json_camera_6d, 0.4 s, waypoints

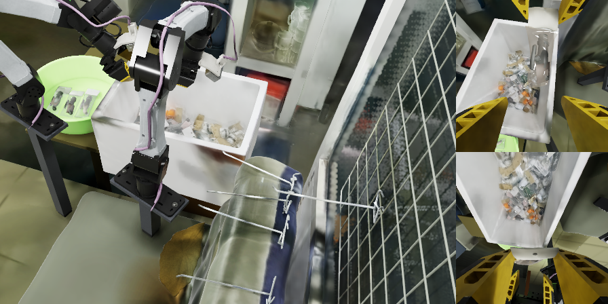R -130 -225 1231, -32 50 80, -12 82 -56, 55. L -284 -248 1250, 60 56 56, -5 73 -68, 78. Camera 1300, 12 -64 -76
{"right": {"position": [-0.130, -0.225, 1.231], "rotation": [0.939, 0.274, 0.207, -0.117, 0.822, -0.557], "gripper": 0.055}, "left": {"position": [-0.284, -0.248, 1.250], "rotation": [0.796, -0.377, -0.473, -0.054, 0.734, -0.677], "gripper": 0.078}}

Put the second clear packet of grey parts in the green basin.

{"right": {"position": [-0.148, -0.226, 1.233], "rotation": [0.922, 0.328, 0.207, -0.126, 0.758, -0.640], "gripper": 0.049}, "left": {"position": [-0.269, -0.253, 1.233], "rotation": [0.761, -0.378, -0.528, -0.088, 0.745, -0.661], "gripper": 0.078}}
